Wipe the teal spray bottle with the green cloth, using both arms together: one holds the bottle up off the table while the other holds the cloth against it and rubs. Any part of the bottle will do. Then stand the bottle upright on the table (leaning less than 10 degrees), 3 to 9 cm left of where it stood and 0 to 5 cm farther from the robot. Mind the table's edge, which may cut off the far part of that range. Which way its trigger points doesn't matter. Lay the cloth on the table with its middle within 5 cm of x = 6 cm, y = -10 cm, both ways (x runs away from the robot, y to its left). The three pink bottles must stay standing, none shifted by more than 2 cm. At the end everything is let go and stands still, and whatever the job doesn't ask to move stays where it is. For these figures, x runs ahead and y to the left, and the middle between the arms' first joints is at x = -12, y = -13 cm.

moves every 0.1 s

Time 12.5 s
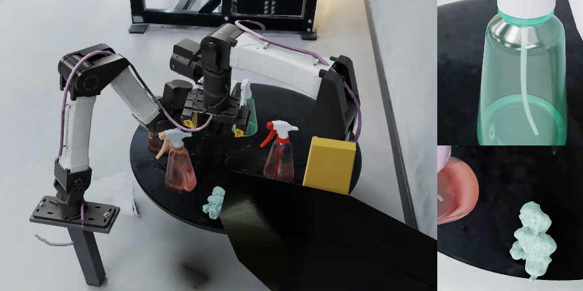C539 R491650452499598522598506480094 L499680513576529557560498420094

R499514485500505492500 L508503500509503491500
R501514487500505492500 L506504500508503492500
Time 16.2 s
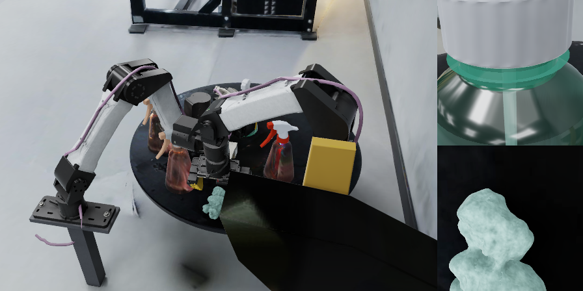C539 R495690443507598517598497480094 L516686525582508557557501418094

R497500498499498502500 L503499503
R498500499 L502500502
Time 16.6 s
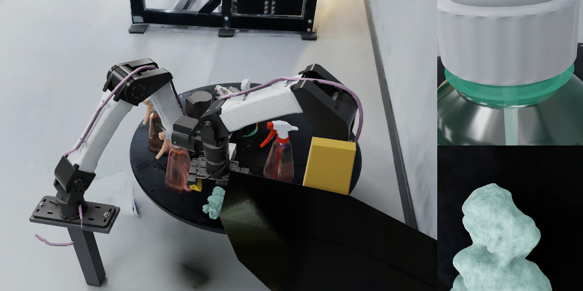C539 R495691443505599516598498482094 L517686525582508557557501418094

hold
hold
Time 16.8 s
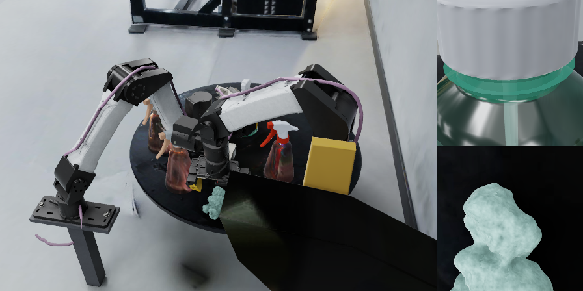C539 R494691443505599516598498482094 L517686525582508557557501418094

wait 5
R499508501 L500499500500499499495
R498517501 L500499500500499499495
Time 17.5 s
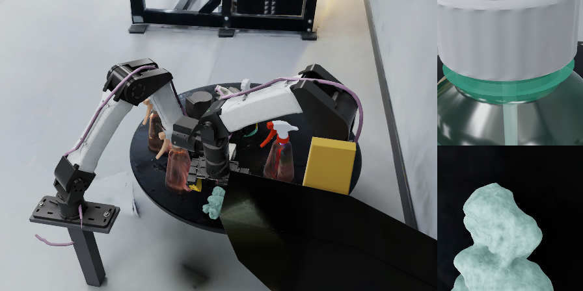C539 R494692443505599516598498482094 L517686525582508557557501418091

R497524501 L500499500500500499490
R496528502 L499499500500500499490
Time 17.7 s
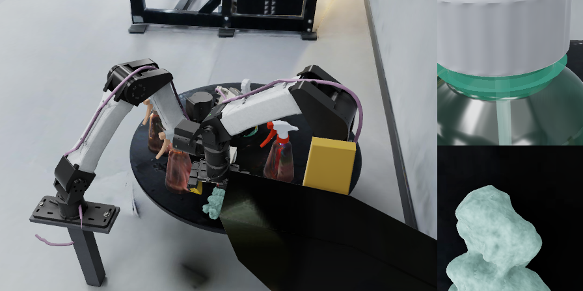C539 R495694443505599516598499482094 L517686525582508557557500418087

R495526503500501500495 L499498501500500499490
R496522503500501500495 L499498501500500499490
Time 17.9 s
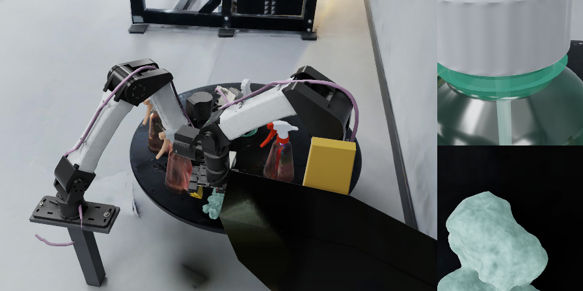C539 R495698443505599516598498482091 L517686525582508557557500418077

R496514502500501500490 L499498501500500500490
R497510501500500500490 L499498500500500500490
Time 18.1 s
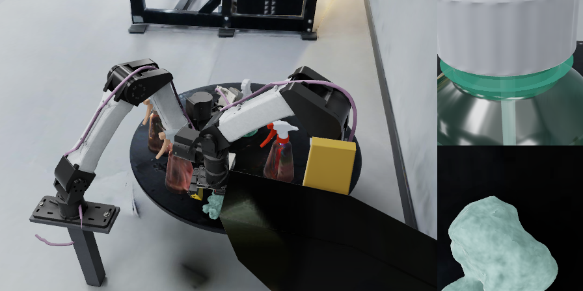C539 R494699443504599517598499482084 L517686525582508557557500418069

R498509501499500499490 L500498500500500500490
R500509500499501499490 L500498500500500500490
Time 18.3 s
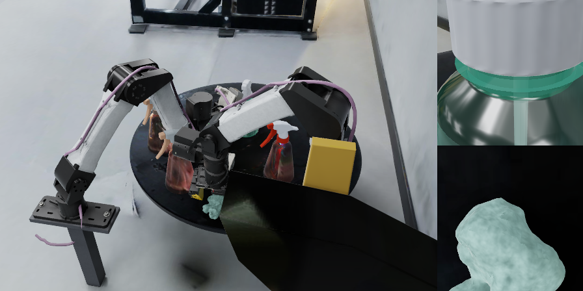C539 R494699443503598517598500482079 L517686525582508557557500418064

R500509500499500498490 L500498500500500500490
R501509499499500498490 L500498500500500500490
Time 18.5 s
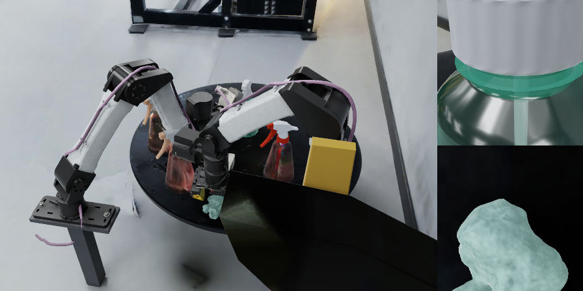C539 R493700443503598517598500482069 L517686525582508557557500418061

R501508499499500498490 L500498500500500500490
R501507499499500498490 L500498500500500500495
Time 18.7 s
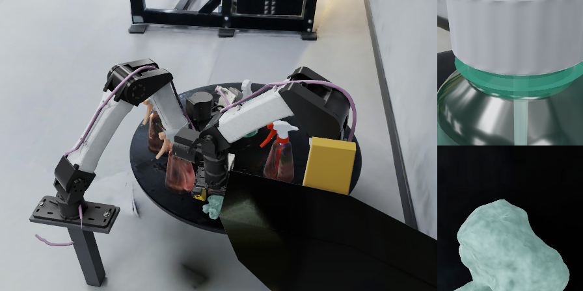C539 R493700443503598517598500482062 L517686525582508557557500418061

R505495500499500498490 L500493500500500500495
R508482502499500498490 L500488500500500500495
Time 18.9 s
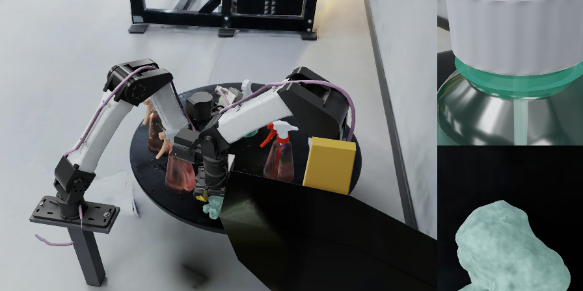C539 R494700443504599517598499482054 L517686525582508557557500418061

R511464506500499499490 L499481500500500500505
R511447511501498500490 L499475500
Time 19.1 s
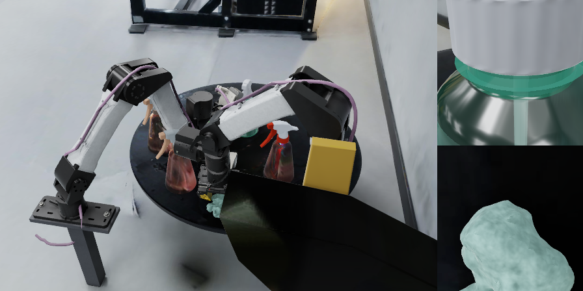C539 R496697444505599516598498482048 L517686525582510557557500418061

R508432520504495502490 L498467499499499497500
R508427525505491501490 L498461499498499495500
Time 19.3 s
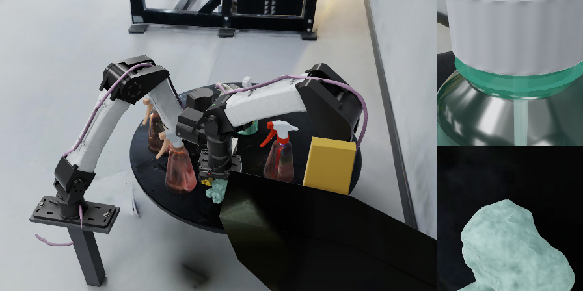C539 R495686448501598518599502483043 L517683525582510557557499418061

R510430531506488499490 L496457498495498492500
R511434535507486498495 L494457498492498491500
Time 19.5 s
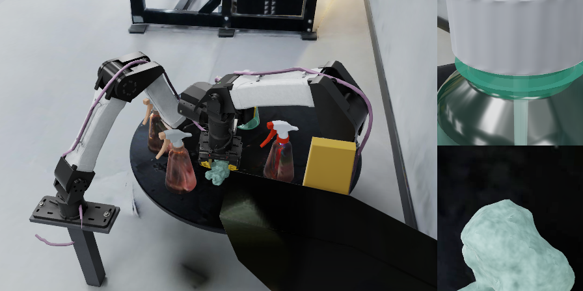C539 R495678451499598520599504486043 L517678525582509557557496418061

R512439541508483498495 L492459498489497489500
R512441546510480498495 L491462498487497489500
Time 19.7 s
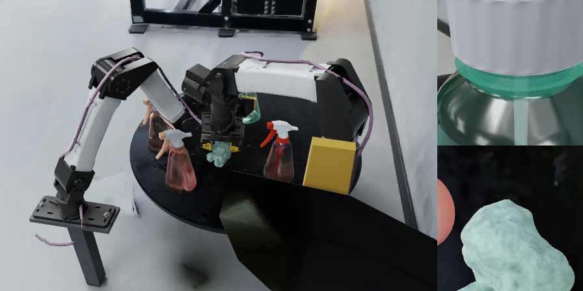C539 R496666460496597525600506494043 L517671525581508558558488420061

R514447551511478498505 L490467497486496489500
R514454555512475498500 L490471497486496489500
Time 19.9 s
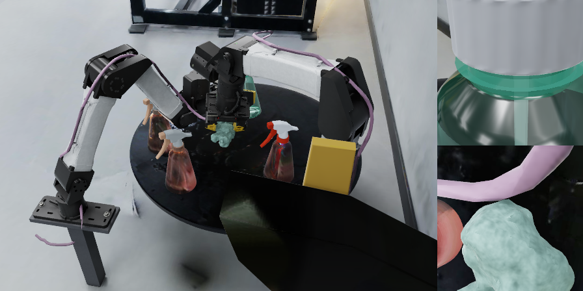C539 R497659466493595529600507501043 L516668525581508558558481421061

R518465557513473498500 L489473497488496490500
R521471559513471499500 L489475498489496491500
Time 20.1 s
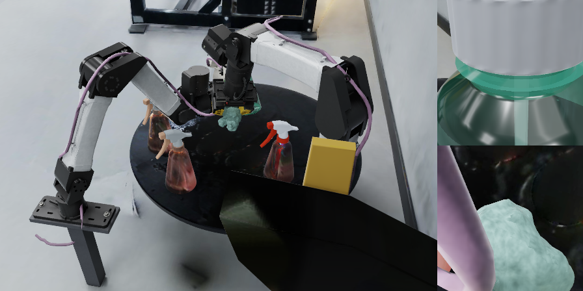C539 R501653476491594534599506511043 L515664524580508559559473424061

R526477558515468501500 L489475497490497491500
R527479559517467504500 L489475497491497491500
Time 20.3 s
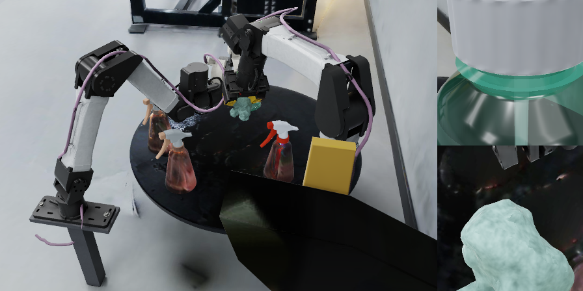C539 R509651487487592537597504525043 L514661524580508560559465427061

R527486552518467505500 L489475497492497492500
R525491545518467506500 L489476497493497493500
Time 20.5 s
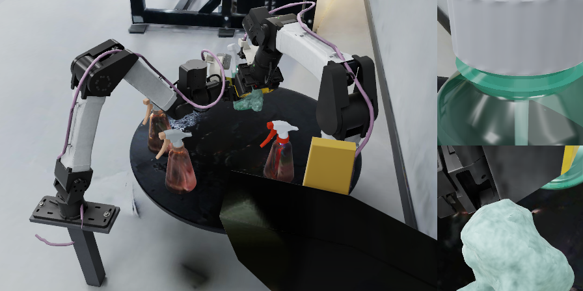C539 R515650493483590540594504533043 L513659524579508560558461429061

R519498533516469505500 L489477497494498493500
R513499527517472506500 L488478496494498494500
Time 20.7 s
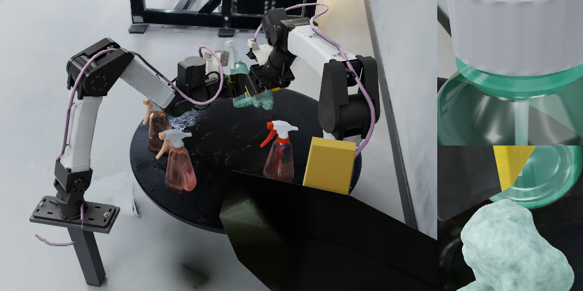C539 R522653499475588541588503546043 L512656523579508561558456431061

R502501519516475506500 L488479496495498495500
R494502513515478506500 L488480497496498495500
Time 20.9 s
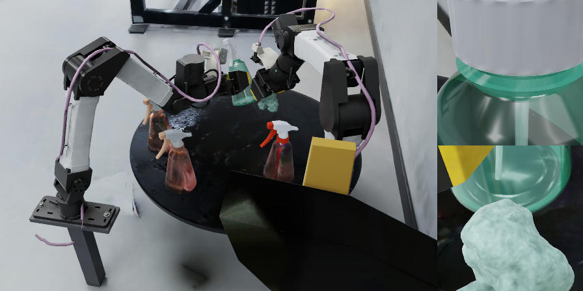C539 R524657501470586541583503555043 L512654522579509561557453433061

R490494510514484506500 L490483498498498496500
R489485509512489505500 L492488500499498497500
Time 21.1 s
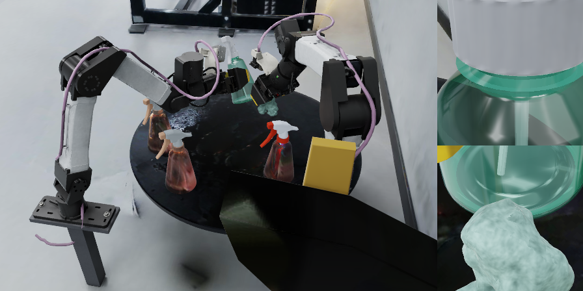C539 R523659501466585540579503561043 L511653522579509561557451434061

R492479509511494505500 L493491501
R494479508510496505500 L493491501
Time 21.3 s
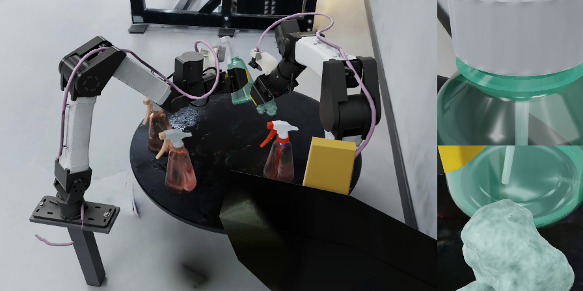C539 R523659501465584541578502563043 L511653522579509561557450434061

R495480507509497504500 L493490500
R496481506508498504500 L493489500
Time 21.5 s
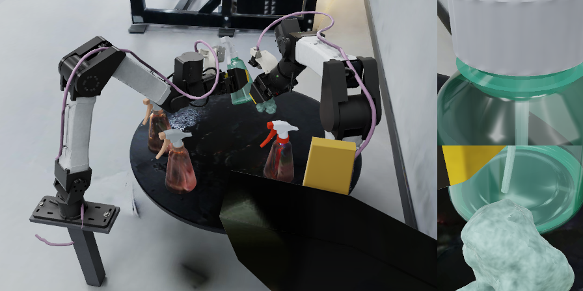C539 R522657502463583543577501564043 L511653522578509561557450435061

R496484504506499503500 L494490501
R498489503504499503500 L496491501
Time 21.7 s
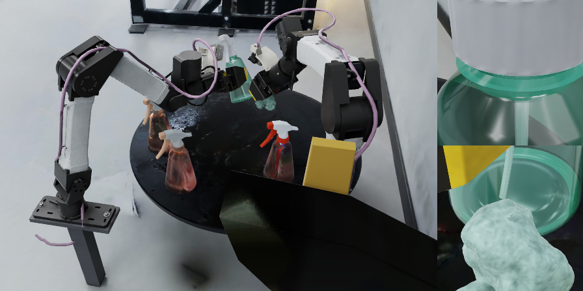C539 R522655502461581545576500565043 L510651522578508562557450435061

R499495502 L498496501
R500498502
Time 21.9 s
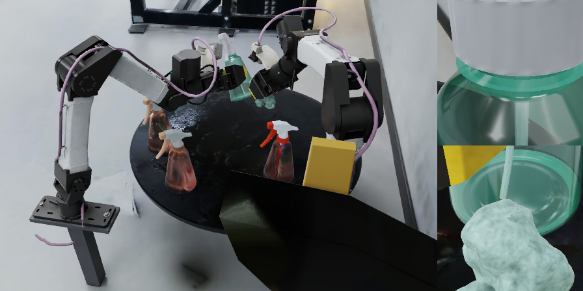C539 R522654503460580546576501565043 L509651522578508562557450435061

hold
hold
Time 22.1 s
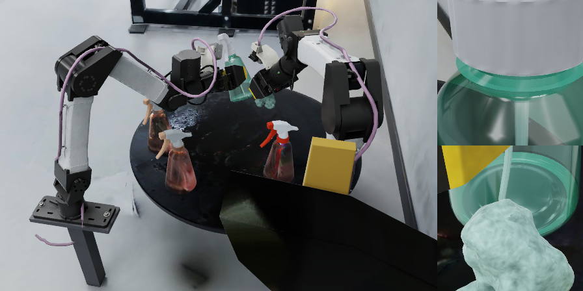C539 R522654503460579546576501565043 L509651522578508562557450435061

hold
hold
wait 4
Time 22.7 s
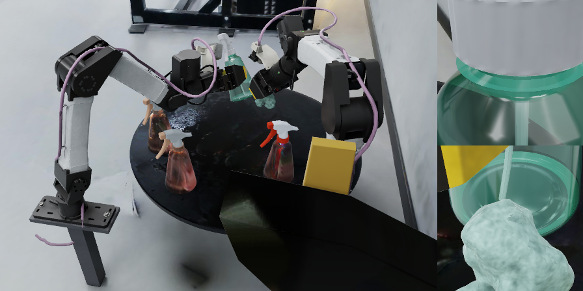C539 R522654503460579546576501565043 L509651522578508562557450435061

hold
hold
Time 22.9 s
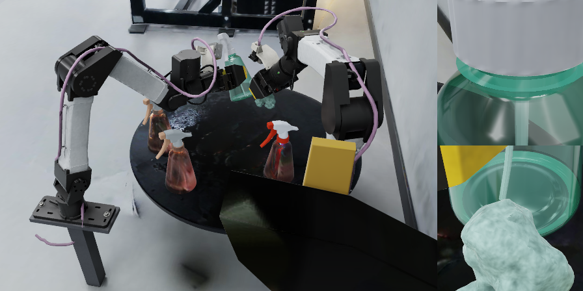C539 R522654503460579546576501565043 L509650522578507562557450435061

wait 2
R499502502500498498500
R498505504499496497500
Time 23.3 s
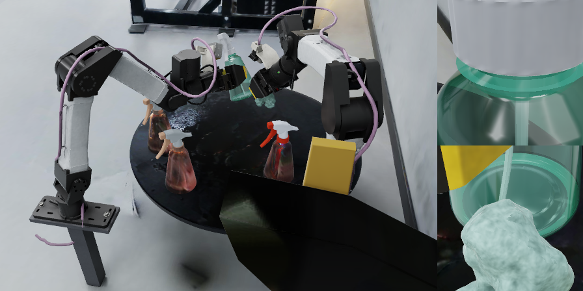C539 R522653503460579547576500566043 L509650522578507562557450435061

R497509506499495495500
R497515506497494494500
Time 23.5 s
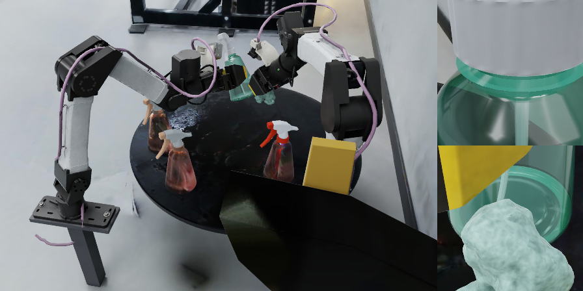C539 R521652505460578547574498567043 L509650522578507562557450435061

R496523504496495495500
R496525504496497496500
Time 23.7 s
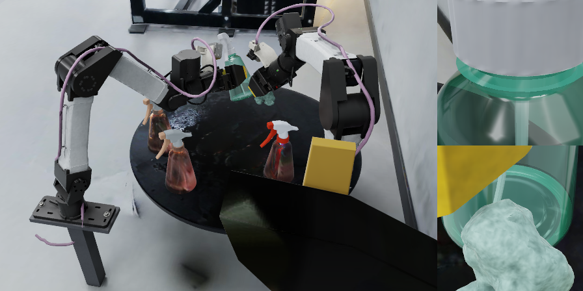C539 R521654506460579546573497569043 L509650522578507562557450435061

R496522503497499497500
R495519504497499498500
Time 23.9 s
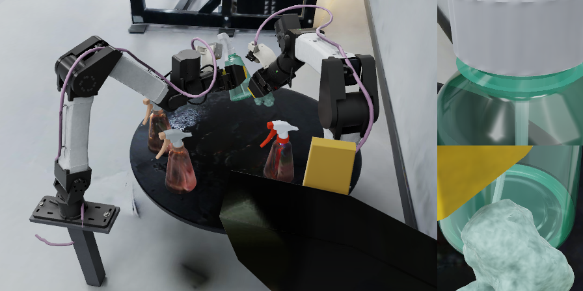C539 R521655507460580545572497569043 L509650522578507562557450435061

R494515504497500498500
R494512505497500498500
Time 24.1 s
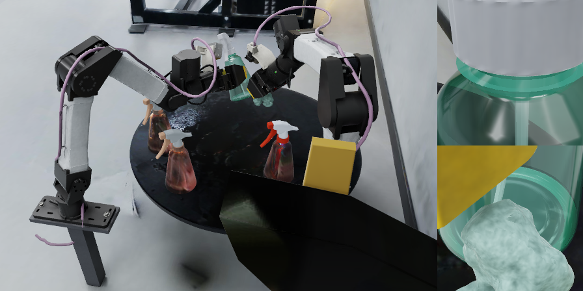C539 R520656507460580545572497569043 L509650522578507562557450435061

R492505507497500498500
R491499509
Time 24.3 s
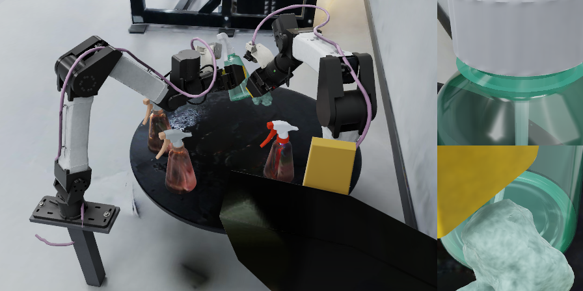C539 R520656508460580545572497570043 L509651523577507563558450435061

R491498508497501498500 L502500499
R492501505496501498500 L502500498
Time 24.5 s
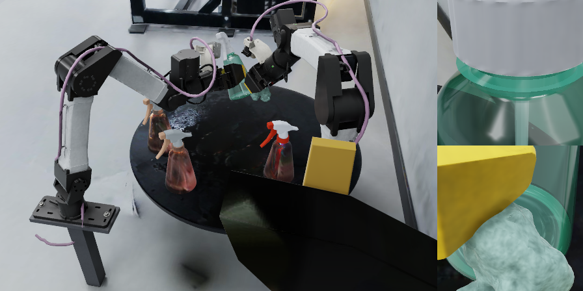C539 R518653510461580545571496570043 L508650523577507564558450436061

R493504504496501498500 L502501498
R493504503497501499500 L502502498
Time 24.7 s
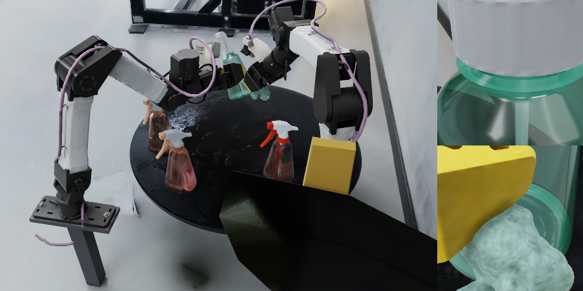C539 R518653510461581544571496570043 L508650524576506564558450436061

R495508500 L503502498
R497511498 L502502498
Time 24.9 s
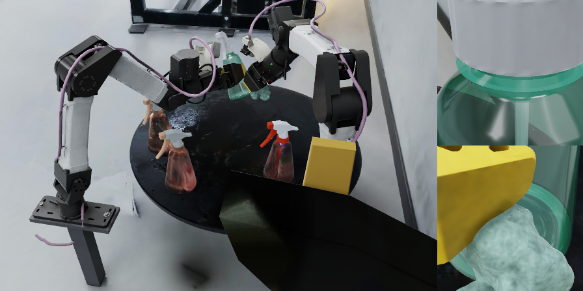C539 R518653510462581544571496570043 L508650524576506564558450436061

R500516496 L502502498
R502520493 L502502498
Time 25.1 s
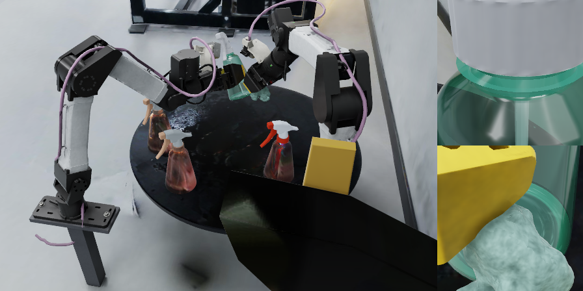C539 R518655510462581544571496570043 L508651524576508564559450436061

R504520490 L502500498
R505518489 L503496498
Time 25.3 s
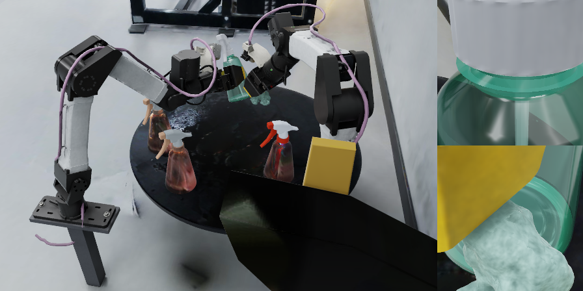C539 R518657509462581544571496570043 L508652523577510564559450437061

R503514491 L502494499502501498500
R502512494 L502494499
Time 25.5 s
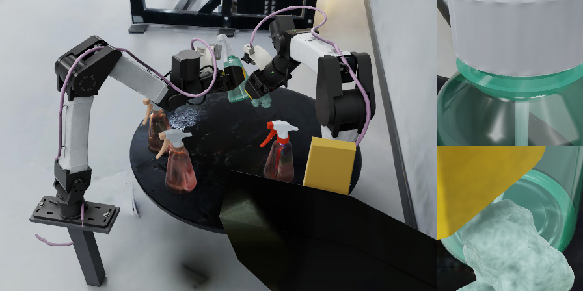C539 R519658508462581544571496570043 L508652523577510563559450436061

R499507498 L501494500
R497504500 L501494501
